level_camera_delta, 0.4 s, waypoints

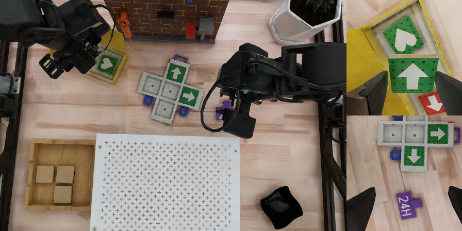R 117 590 131, -43 90 6, 24 5 97, 75. L -224 661 259, 13 98 13, -74 18 -64, 46. Camera 742, 0 99 14, 100 0 0

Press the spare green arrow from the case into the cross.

R500500500500500500501 L528496486485426489494
